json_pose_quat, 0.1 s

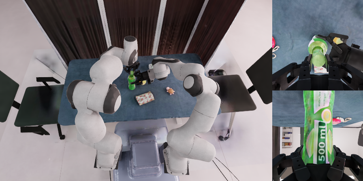R 546 121 130, -22 95 -24, -97 -23 0, 59. L 546 114 245, 0 0 -100, 50 -87 0, 28. Camera -145 37 1162, 49 3 -87, 6 -100 0
{"right": {"position": [0.546, 0.121, 0.130], "rotation": [0.383, -0.617, 0.489, 0.483], "gripper": 0.059}, "left": {"position": [0.546, 0.114, 0.245], "rotation": [0.000, 0.967, 0.257, -0.001], "gripper": 0.028}}

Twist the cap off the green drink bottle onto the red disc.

{"right": {"position": [0.544, 0.120, 0.128], "rotation": [0.381, -0.617, 0.492, 0.481], "gripper": 0.026}, "left": {"rotation": [0.000, 0.967, 0.256, -0.002], "gripper": 0.000}}
